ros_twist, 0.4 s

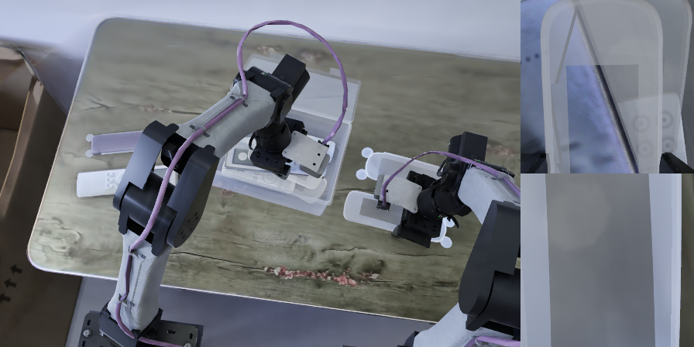R 295 -223 14, 5 31 -95, 99 -16 0, 78. L 353 10 58, -10 -28 -95, -95 31 1, 44. Camera -13 15 949, 36 5 -93, 13 -99 0

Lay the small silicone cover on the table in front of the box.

right_twist: {linear: {x: 0.001, y: -0.001, z: 0.028}, angular: {x: 0.00, y: -0.01, z: 0.00}}
right_gripper: {position: 0.078}
left_twist: {linear: {x: 0.001, y: 0.000, z: 0.080}, angular: {x: 0.00, y: 0.00, z: 0.00}}
left_gripper: {position: 0.029}
